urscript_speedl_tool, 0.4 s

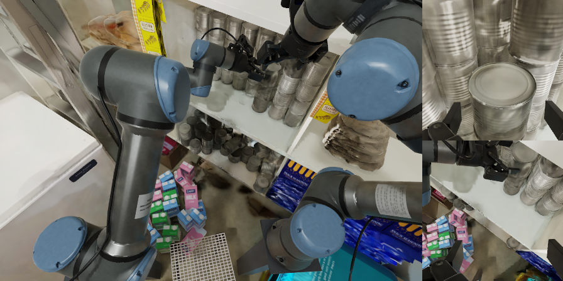R 198 344 486, 0 88 48, 100 -3 5, 88. L 245 541 741, 91 38 18, 20 0 -98, 88. Camera 767, 3 82 57, 100 -4 0

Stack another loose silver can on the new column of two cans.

speedl(in_tool([0.000, 0.000, 0.000, 0.00, 0.00, 0.00]), a=5) # right
rq_move(0) # right
speedl(in_tool([0.014, 0.000, -0.052, 0.00, 0.00, 0.00]), a=5) # left
rq_move(0) # left
